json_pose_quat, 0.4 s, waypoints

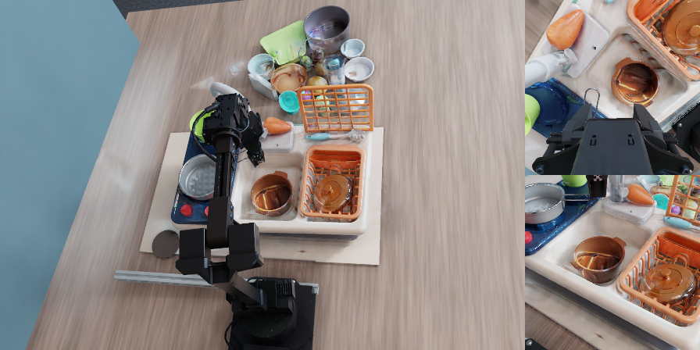R 269 38 210, 4 6 -100, -76 -64 -7, 46. Camera -206 -242 976, 47 27 -84, 12 -96 -25
{"arm": {"position": [0.269, 0.038, 0.210], "rotation": [0.036, -0.906, 0.423, -0.007], "gripper": 0.046}}

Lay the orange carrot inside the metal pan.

{"arm": {"position": [0.308, 0.010, 0.208], "rotation": [0.025, -0.831, 0.556, -0.005]}}
